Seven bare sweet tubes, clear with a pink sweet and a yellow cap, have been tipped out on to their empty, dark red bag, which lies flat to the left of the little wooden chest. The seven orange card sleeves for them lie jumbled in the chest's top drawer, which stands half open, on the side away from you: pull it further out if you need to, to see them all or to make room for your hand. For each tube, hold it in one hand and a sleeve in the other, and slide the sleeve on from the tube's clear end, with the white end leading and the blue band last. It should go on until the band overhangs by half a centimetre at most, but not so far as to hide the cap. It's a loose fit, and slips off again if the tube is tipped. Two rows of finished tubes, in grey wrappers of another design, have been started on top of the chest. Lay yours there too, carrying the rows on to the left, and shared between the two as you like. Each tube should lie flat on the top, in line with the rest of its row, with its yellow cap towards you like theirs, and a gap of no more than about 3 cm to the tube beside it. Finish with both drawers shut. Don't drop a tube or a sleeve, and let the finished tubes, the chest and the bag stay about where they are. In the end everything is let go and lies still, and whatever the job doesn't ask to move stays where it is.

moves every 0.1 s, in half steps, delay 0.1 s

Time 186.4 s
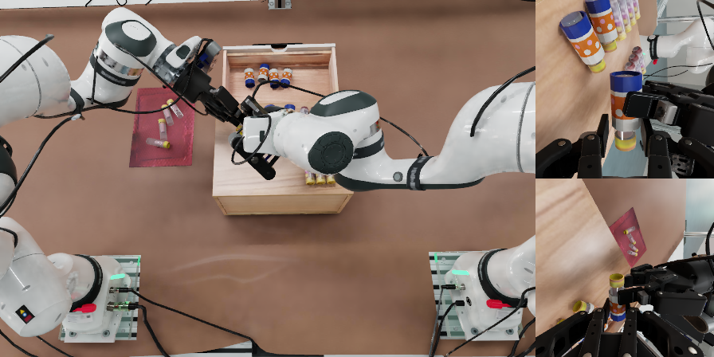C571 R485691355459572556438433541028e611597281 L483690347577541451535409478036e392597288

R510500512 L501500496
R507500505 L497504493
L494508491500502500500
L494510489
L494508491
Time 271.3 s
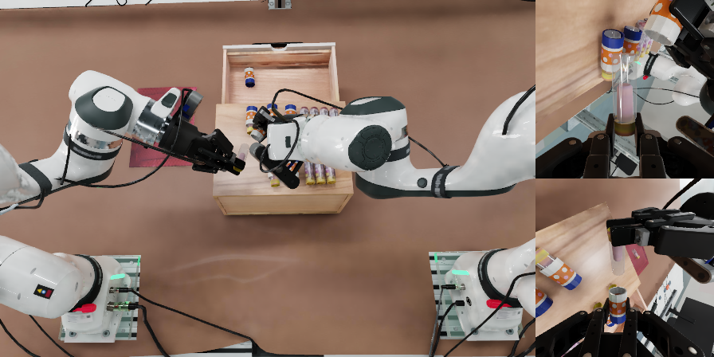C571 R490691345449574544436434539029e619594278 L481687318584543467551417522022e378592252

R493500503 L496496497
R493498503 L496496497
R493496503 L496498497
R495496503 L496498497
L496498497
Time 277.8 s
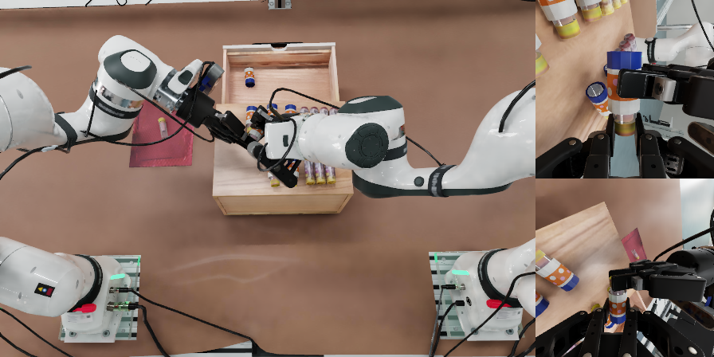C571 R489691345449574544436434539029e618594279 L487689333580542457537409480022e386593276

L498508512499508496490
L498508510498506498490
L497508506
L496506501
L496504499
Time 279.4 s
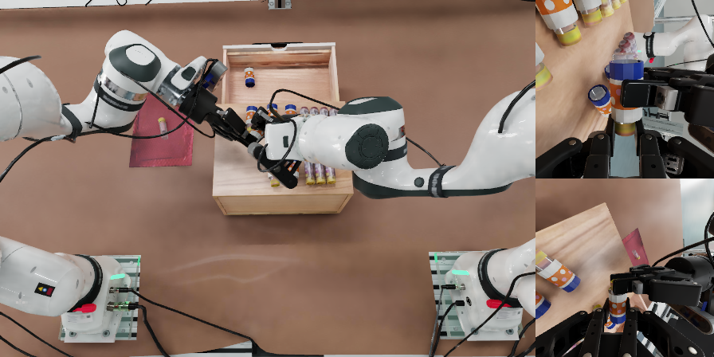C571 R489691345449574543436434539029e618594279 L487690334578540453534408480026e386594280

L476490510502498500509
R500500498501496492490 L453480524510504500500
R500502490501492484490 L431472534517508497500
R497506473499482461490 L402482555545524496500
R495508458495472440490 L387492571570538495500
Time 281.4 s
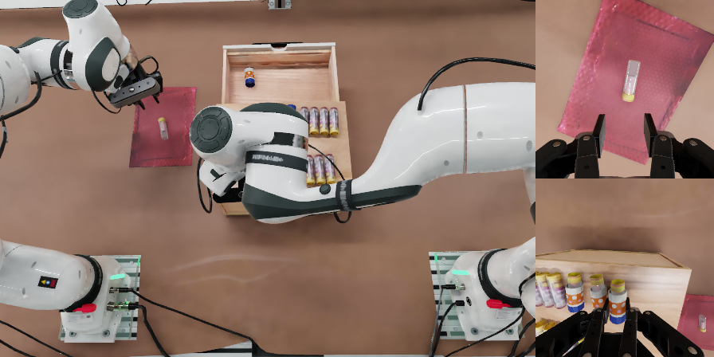C571 R489704325514598517401515497029e595608290 L407733386501600499405501469042e383598291

R483524493490494498490 L499598518503524507500
R483524495490494498490 L508576514500512502500
R483524495490494498490 L510560510
R483522495490496498514 L511540508
R485514495492498499506 L513528508
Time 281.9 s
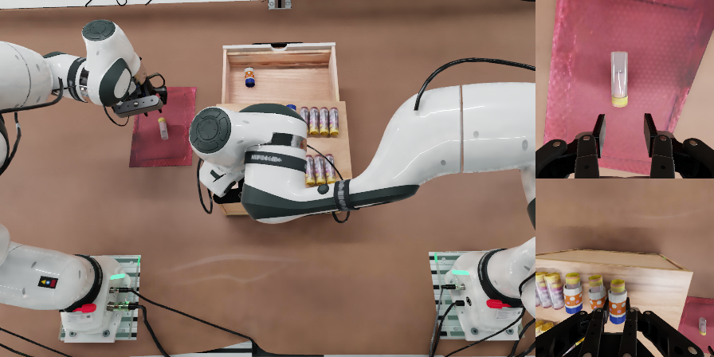C571 R488706325515598516401516495029e594609290 L406744387499600500403499476042e384601299

R489494494494502501506 L513518508e494512521
R495474493496506501500 L513514508e492510519
R504442501501518504500 L515514509
R507418507505530505500 L515514509
R510420536512562512500 L517514507
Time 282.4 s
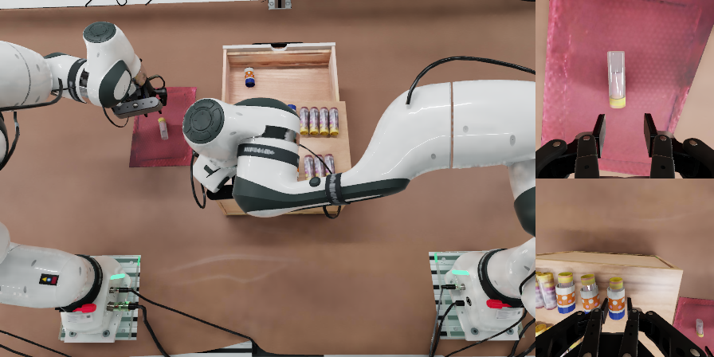C571 R485703326513598513401513499034e592611292 L405745387499600500403499477042e383602301

R513426561519590520500 L515512507
R516450592521614528500 L509508506
R518468611522630533500 L503504505
R514480621522638537511
R512484622521640540511 L496496499
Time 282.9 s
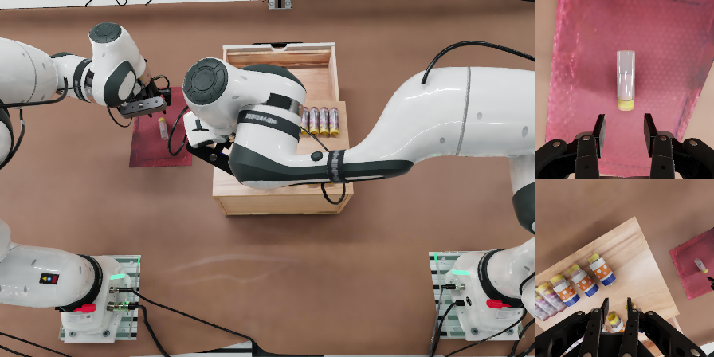C571 R485695343507598517423495563034e593611293 L407747388500600499403500476042e383603303

R507486619519640542510 L496496497
R501488616516640546500 L499496496
R495496613511640549500 L501496496e488498498
R492506612509640550500 L501496496e486498497
R492516610507640552500 L499496496
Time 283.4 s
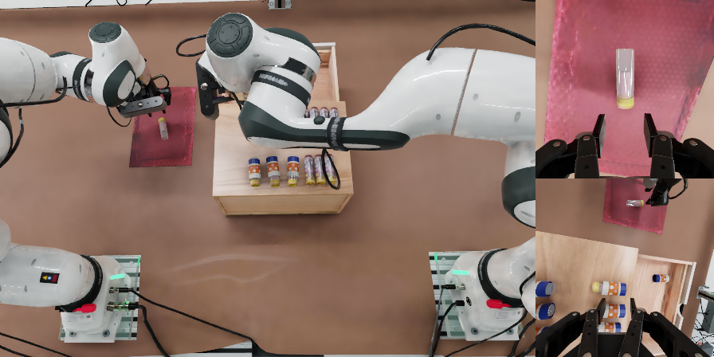C571 R486694366498597525505476597045e593613296 L408747389500600500403500476042e382603303

R492522608504638554500 L495498495
R491526604502638555500 L497500495
R493528602500636557500 L499500494
R492532600496628556500 L501500494
R492536598496618554500 L501500494
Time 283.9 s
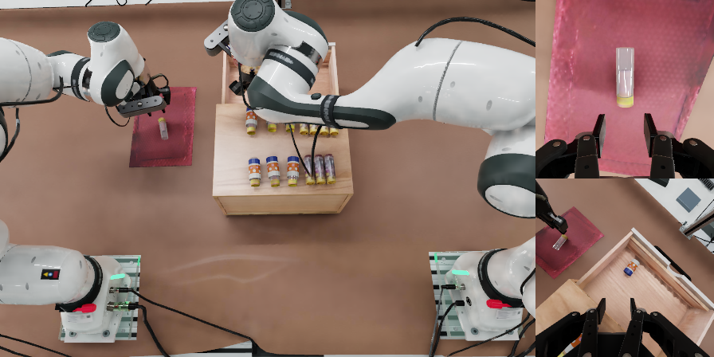C571 R485701386490595531583491555045e590618301 L407747389500600500403500476042e381603303

R490552586496594544500 L499500496
R486564575496570534500
R483568558498544522500
R481566547499526514500
R483550536501516508500
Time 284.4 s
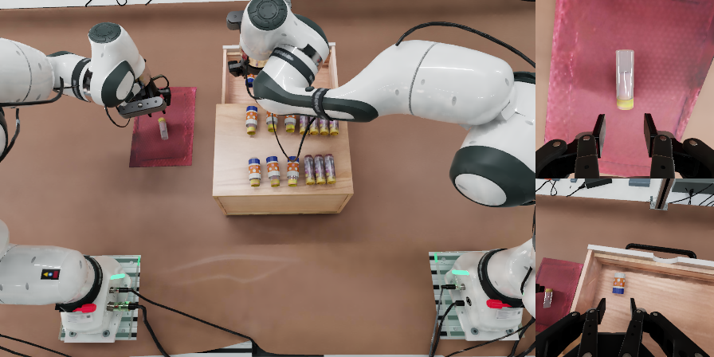C571 R484714398486593533598509516045e587625306 L407747388500600500403500476042e381603303

R486534530501510506500
R491514525503508507500
R496500522503508507500
R501490516503508507500
R503488515501508504500 Le490498500
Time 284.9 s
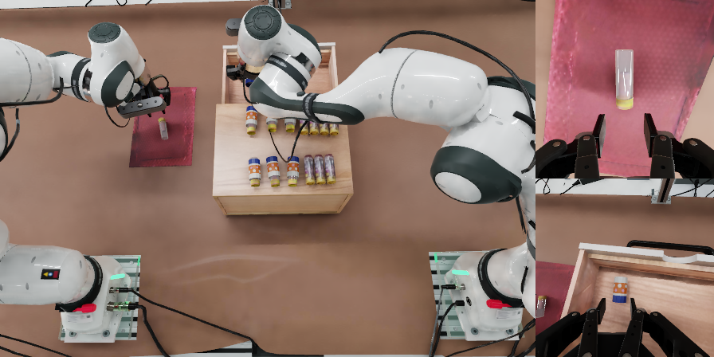C571 R482721400486593534598510515045e584630308 L407747388500600500403500476042e381603303

R504486513501508504500 Le490498500
R506488513501508504500
R506492509501506504500
R503494505
R502498500
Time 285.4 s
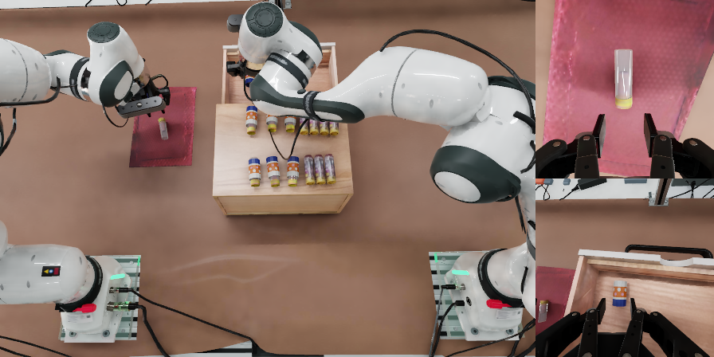C571 R482719402485592535599512512045e584631309 L407747388500600500403500476042e380603303

R503500496
R503500494
R503500494
R505500495
R505500495
R505500495
R505500495
R505498495
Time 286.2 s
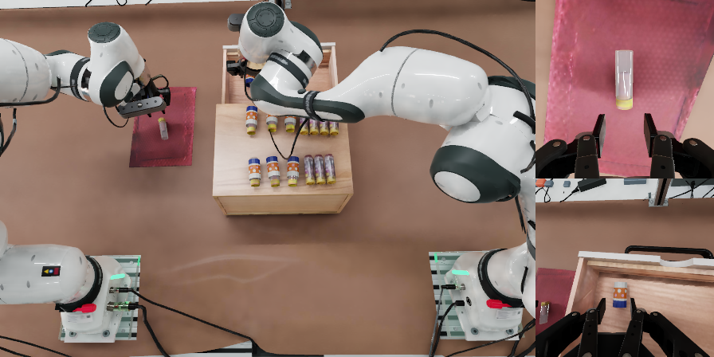C571 R482720402484592535599512512045e584630309 L407747388500600500403500476042e380603303

R505496497
R505494497
R503494496
R502496498
hold
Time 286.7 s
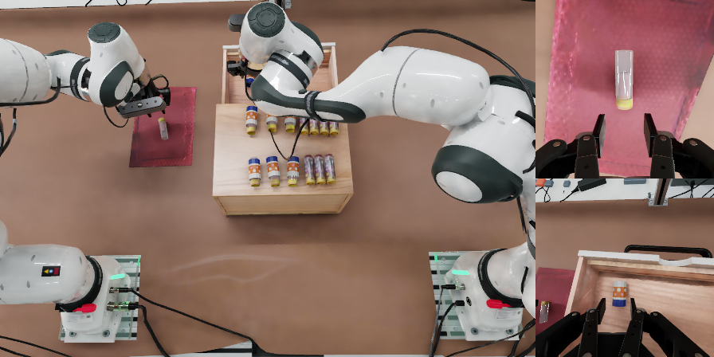C571 R482719402484592535599512512045e584630308 L407747388500600500403500476042e380603303

hold
hold
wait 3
R497512506 L500510500500500500494
R496522509498498498500 L500520500502500500494
R493536515 L500536500500500500494
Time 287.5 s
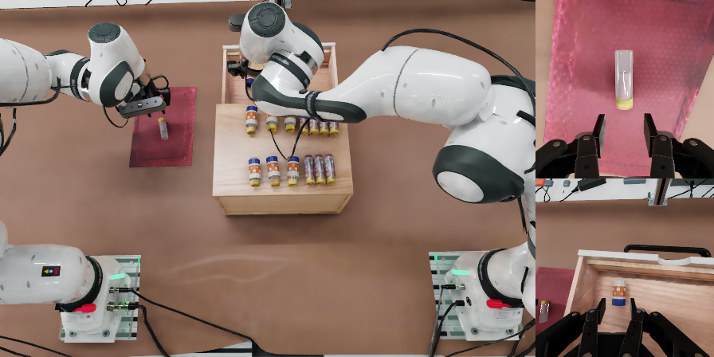C571 R482719402484592535599512512045e584630308 L407747388499600499403499476036e380603304

R490548521 L502548502
R487552524 L505558507
R483550527 L504566511
R478540531 L504564513
R474530530 L503558515
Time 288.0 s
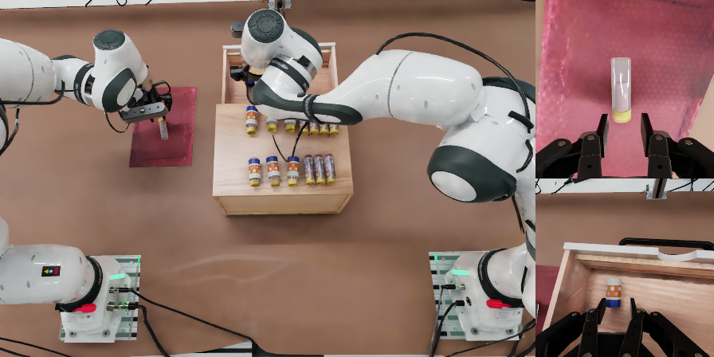C571 R484726402487593533599510511045e583632309 L407754386499600498403498476036e380605307

R475522528 L503546515
R477516526 L505536517
R479510525 L507526520
R480508523 L507522520
R482508523 L507518520
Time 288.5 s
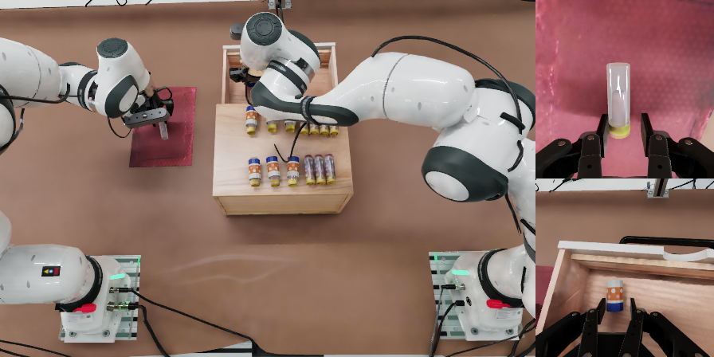C571 R483728403487593534599510511045e582635310 L406758386499600498403499476036e380608310

R482510523 L507516520
R482508521502498502460 L505516519504500499464
R482500519503498505460 L505516519504500499464
R483490513503498505460 L505516517504500499465
R487492504502498502470 L504514511502500498479
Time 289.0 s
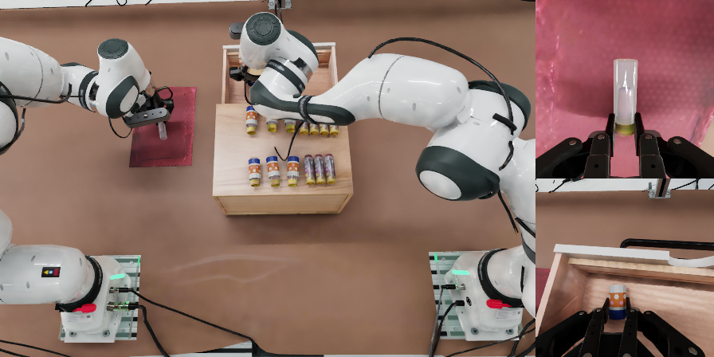C571 R481730406486593535599511512028e581638311 L407759387499600499403499476021e380608310

R495484495500498502471 L504502511502500498479
R500476490500500502471 L504492511502500498479
R508448481500500500471 L504460511
R518422471 L504430511
R527386454498496498490 L511386494499488494490
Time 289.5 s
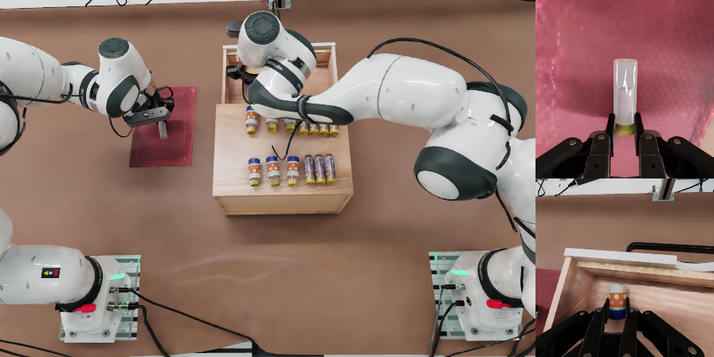C571 R479727406483592535598513513028e582636311 L407757389499600501403500476021e380606308

R538360436499490494490 L517352473494476491490
R545364419501464486490 L539336430484436477490
R549380409504440480490 L558336395476404467490
R557410403509410475490 L573346367464380463490
R563436402514390470490 L578358350456368461490
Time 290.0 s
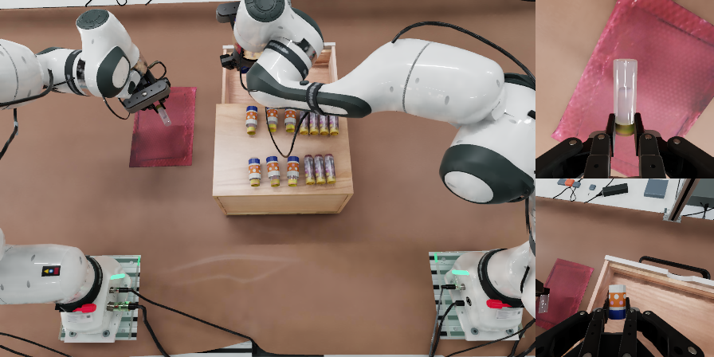C571 R478704398478592533591508540028e588625307 L416732382515599494422507437021e381598292

R571452399520378469490 L581366348445366466490
R574454398525372472490 L580368350439366466490
R573456391531370477490 L584372355428370471490
R574458385534370480490 L587376357422372471490
R571464377537374486490 L590386362413378476490
